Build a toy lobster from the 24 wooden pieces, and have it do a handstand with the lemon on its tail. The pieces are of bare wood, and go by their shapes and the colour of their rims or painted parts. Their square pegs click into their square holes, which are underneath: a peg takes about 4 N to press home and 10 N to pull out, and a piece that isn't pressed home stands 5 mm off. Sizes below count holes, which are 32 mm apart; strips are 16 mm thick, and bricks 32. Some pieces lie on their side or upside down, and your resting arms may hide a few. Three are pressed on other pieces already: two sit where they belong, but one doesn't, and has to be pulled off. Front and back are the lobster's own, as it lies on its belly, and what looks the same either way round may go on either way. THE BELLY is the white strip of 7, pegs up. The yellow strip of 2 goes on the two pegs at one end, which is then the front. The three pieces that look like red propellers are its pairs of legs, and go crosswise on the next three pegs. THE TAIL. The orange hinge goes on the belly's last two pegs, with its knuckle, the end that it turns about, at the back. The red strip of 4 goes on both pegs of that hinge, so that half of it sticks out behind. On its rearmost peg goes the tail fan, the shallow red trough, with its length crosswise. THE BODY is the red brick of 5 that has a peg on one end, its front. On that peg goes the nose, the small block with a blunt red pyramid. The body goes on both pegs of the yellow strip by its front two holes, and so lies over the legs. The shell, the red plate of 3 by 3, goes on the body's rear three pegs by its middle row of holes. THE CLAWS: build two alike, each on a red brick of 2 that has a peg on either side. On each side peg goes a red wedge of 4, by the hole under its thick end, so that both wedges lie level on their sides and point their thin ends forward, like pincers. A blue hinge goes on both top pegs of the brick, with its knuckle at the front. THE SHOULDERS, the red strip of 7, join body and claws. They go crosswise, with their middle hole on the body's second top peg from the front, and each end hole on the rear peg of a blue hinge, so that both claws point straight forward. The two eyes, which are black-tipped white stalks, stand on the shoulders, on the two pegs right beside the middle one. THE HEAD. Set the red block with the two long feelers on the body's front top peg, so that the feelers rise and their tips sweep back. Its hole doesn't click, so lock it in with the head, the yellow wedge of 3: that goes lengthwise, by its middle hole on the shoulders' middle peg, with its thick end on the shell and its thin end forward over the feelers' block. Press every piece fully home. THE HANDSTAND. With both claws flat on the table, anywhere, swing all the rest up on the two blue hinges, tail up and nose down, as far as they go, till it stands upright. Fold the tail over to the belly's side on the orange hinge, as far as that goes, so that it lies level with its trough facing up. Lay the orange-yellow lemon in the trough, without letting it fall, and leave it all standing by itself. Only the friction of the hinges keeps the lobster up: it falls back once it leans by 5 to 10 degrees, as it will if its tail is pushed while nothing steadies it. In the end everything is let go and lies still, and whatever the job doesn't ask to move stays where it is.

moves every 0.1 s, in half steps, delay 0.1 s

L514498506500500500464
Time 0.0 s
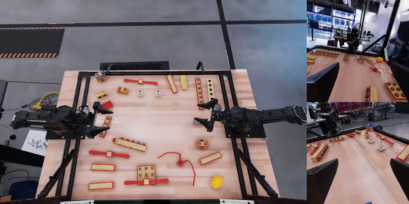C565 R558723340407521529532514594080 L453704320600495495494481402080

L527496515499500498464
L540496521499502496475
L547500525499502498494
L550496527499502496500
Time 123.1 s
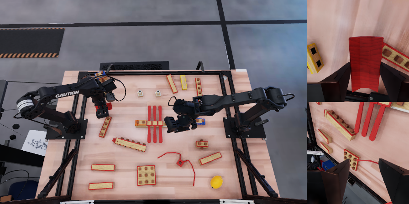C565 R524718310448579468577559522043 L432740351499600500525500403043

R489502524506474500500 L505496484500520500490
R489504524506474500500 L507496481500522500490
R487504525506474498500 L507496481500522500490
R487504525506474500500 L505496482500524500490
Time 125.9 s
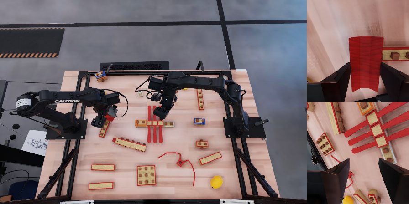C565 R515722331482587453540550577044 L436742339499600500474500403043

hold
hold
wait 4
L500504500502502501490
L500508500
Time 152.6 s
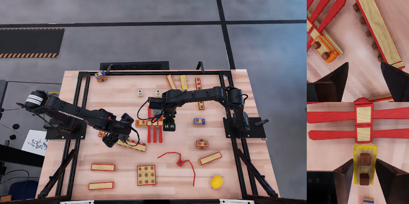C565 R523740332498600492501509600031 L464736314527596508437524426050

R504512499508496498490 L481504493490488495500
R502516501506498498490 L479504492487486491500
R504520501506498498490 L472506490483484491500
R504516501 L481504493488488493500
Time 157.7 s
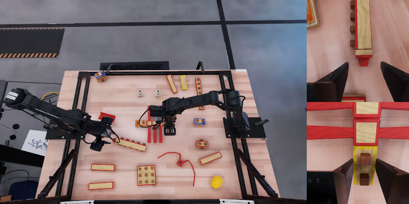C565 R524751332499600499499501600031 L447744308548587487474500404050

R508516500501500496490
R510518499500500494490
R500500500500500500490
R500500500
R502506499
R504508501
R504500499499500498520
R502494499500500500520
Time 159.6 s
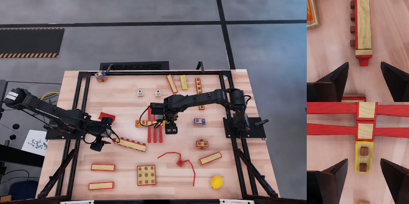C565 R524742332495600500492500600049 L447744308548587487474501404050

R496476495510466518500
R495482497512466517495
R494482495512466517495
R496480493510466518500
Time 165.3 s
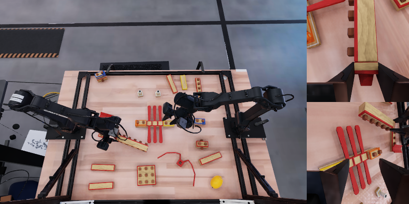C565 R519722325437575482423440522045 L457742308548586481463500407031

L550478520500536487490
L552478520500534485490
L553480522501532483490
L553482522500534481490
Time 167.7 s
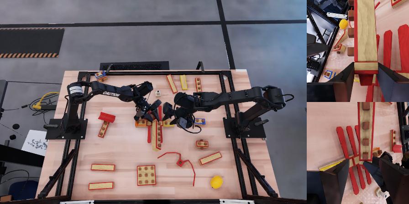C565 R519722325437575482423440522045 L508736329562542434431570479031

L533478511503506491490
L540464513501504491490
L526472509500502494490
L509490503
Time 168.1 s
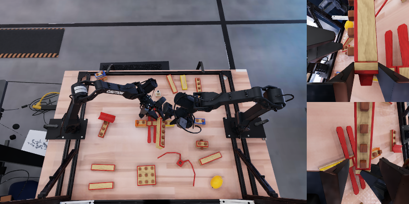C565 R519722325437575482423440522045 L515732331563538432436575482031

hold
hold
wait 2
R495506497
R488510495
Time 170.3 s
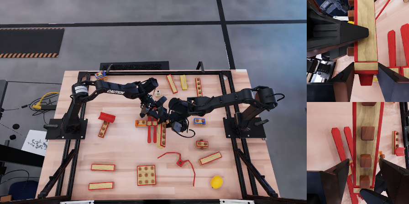C565 R513729323436575483423440521045 L515732331563538432436575482031

R493508498
R496506499
hold
hold
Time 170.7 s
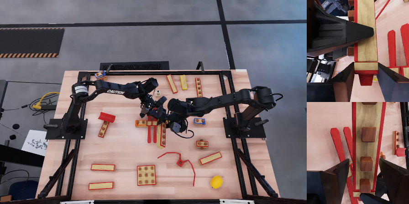C565 R512730322436575483423439521045 L515732331563538432436575482031

R501502502502500499460
R501502502502500499460
R500500500500500500469
R500500500500500500470
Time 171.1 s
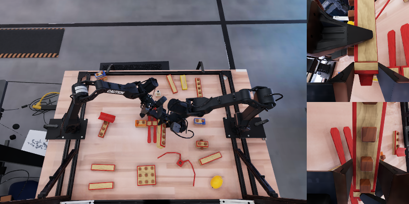C565 R512730322436575483423439521031 L515732331563538432436575482031

R500500500500500500470
R500500500500500500470
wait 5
L498502501501500502514
L498502501501500502510
L489496512500500500509
L478490523
L463486528503500503500
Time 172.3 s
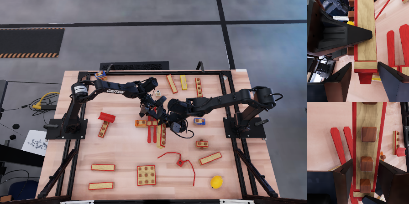C565 R512730322436575483423440521031 L514731333563538432436574482040

L453488525506500506500
L445496511512500511500
L443506497517500514500
L440512489520500517509
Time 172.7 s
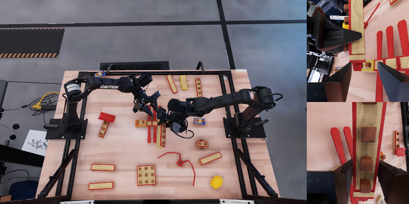C565 R512730322436575483423440521031 L505729336561545434432572487040

L440514487520502517509
L441514485520502517506
L441514485518502518500
L442512486520500517500
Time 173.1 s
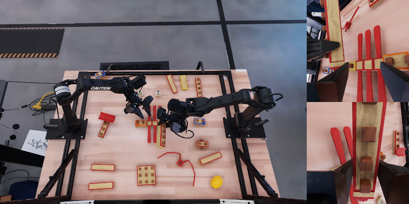C565 R512730322436575483423440521031 L493731333554560440424565497049

L440514487520500517500
L440514487520500517500
L440512487520502517500
L440512487518502518500
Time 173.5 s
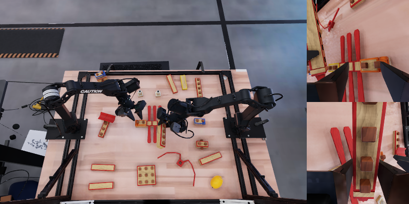C565 R512730322436575483423440521031 L481732331546573449417556506049

L440512487518502518500
L440514487520502517500
L440512487520500517500
L440512487520500517500
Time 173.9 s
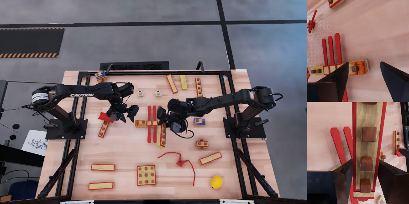C565 R512730322436575483423440521031 L469734328536584459412545514049

L440510487520500519500
L440510487520502519500
L438512488518502518500
L440512487518502518500
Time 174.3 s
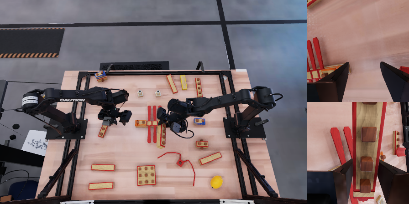C565 R512730322436575483423440521031 L457736325525592470407532520049

L440512487520502517500
L445508490517500516500
L451508490515500514500
L460506493512500511500
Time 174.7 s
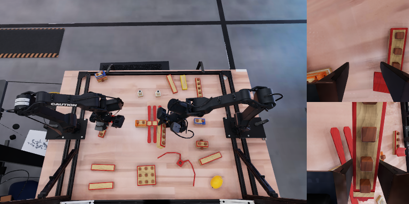C565 R512730322436575483423440521031 L446738323515597482405519525049

L467506493511502509500
L472504496511500507500
L471504494509502508500
L472506496509500508500
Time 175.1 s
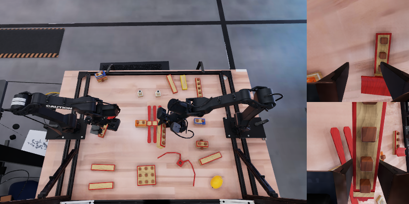C565 R512730322436575483423440521031 L440738321509599489404512526049

L471506494509500508500
L474506496509500508500
L474508496509500508500
L483506499506500506500
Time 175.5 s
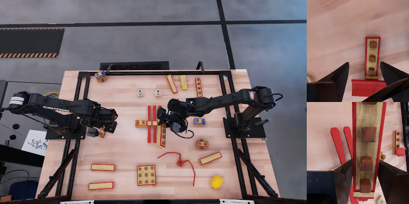C565 R512730322436575483423440521031 L434739320504600494404506527049

L485508500506500505500
L487510500505500503500
L487512498505502503500
L494508500
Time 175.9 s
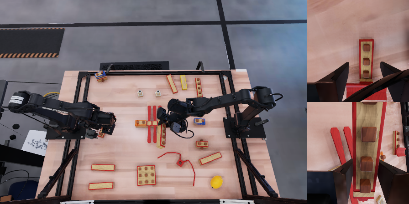C565 R512730322436575483423440521031 L432741320501600498404502528049

L496506501
L496508501
L496510499501500502500
L496510499
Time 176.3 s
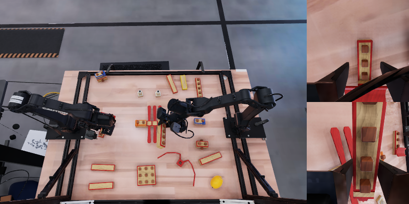C565 R512730322436575483423440521031 L431742320501600499404501528049

L496510501502500501500
L496508501
L498504501
hold
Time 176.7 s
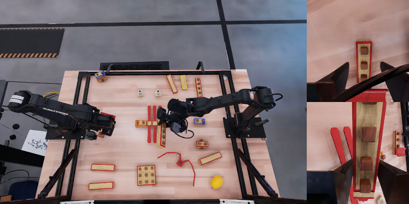C565 R512730322436575483423440521031 L430744320501600500404501528049

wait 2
R503504503496514493490
R508508506491528484490
R509506510490536482490
R510504512490536482490
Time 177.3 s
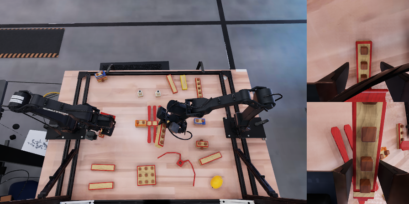C565 R513731323440579489423446532031 L430744320501600500404501528049

R509504510490534482490
R511506507488534483490
R509504510488534483490
R509504510488534483490
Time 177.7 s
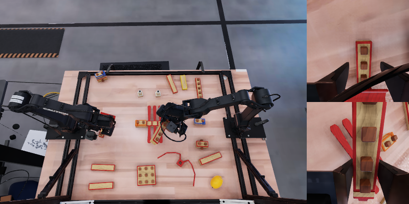C565 R515732325448586497427458554031 L430744320501600500404501528049

R509504510490534482490
R511506509490534482490
R511504509490534482490
R511504507490532482490
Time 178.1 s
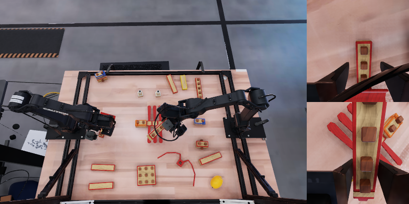C565 R517733327460591503438470572031 L430744320501600500404501528049

R511504507490532482490
R511506509490534482490
R511504509490534482490
R511506507488534483490
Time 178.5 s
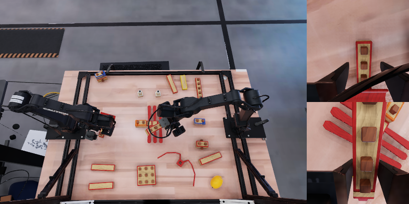C565 R520734329473596505453482586031 L430744320501600500404501528049

R509504510490534482490
R509504510490534482490
R511504507490534482490
R512506507488534483490
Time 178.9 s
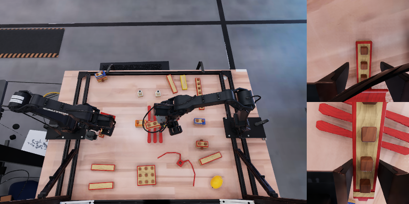C565 R522735331486599505473492596031 L430744320501600500404501528049

R506502505493520492490
R505504503496514493490
R505508503495516491490
R505508503495516491490
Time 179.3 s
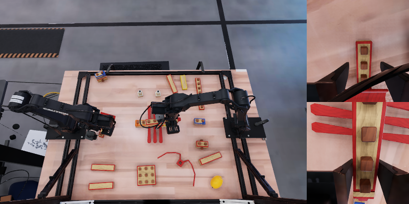C565 R523736331494600502488497599031 L430744320501600500404501528049

R502508501496510495490
R501508502
R500508500499504498490
R500510500
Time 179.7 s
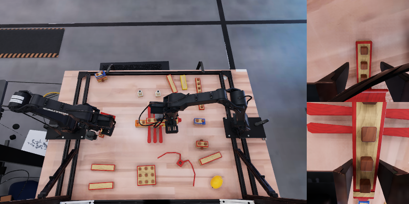C565 R524738332498600500494499600031 L430744320501600500404501528049

R500510500499504498490
R502510501
R501506502499502498490
R500506500
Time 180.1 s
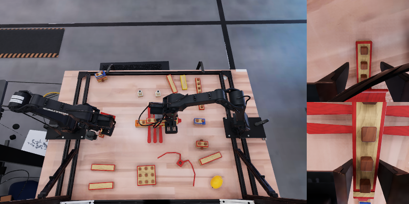C565 R524740332500600500497500600031 L430744320501600500404501528049

R498506499
R500508500498502501490
R500508500
R502504499
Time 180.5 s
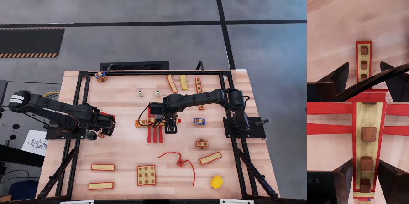C565 R524741332500600500498500600031 L430744320501600500404501528049

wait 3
R498502501
R498504501
R498508501
R498510501
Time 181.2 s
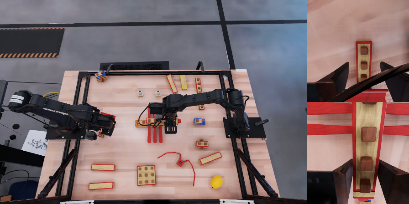C565 R524742332500600500498500600031 L430744320501600500404501528049

R498508501
R500508500
R500508500
R500508500
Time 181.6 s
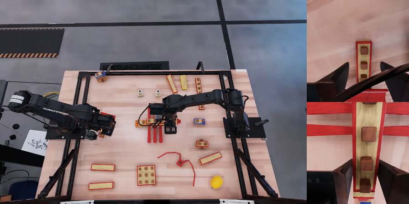C565 R524744332500600500498500600031 L430744320501600500404501528049

R498508501
R500510500
R500508500
R500508500
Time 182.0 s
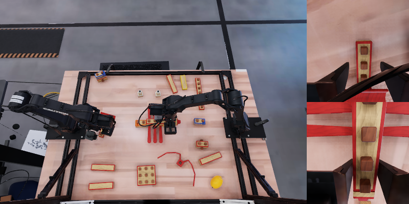C565 R524745332500600500498500600031 L430744320501600500404501528049

R502510499
R502512499
R504510499499500496490
R504510499
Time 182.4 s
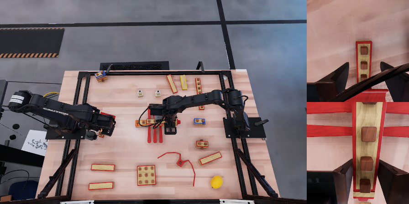C565 R524746332499600500498500600031 L430744320501600500404501528049

R504512499
R506514498501500496490
R506514500
R506514500
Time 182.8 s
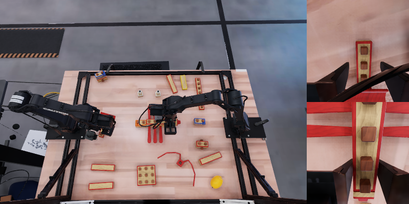C565 R524746332499600499498501600031 L430744320501600500404501528049

R508516500
R500500500500500500490
hold
R502504499
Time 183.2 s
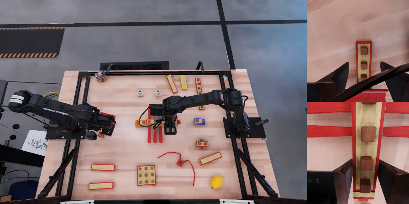C565 R524746332499600499498501600031 L430744320501600500404501528049

R500506500
R500506500
R502502501500500500519
R502498501500500500519
R504500501500500500517
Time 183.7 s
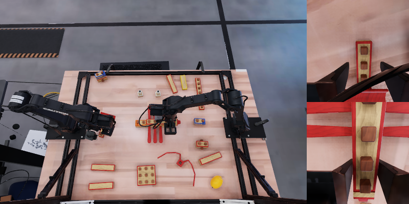C565 R524747332499600499498501600039 L430744320501600500404501528049

hold
hold
hold
hold
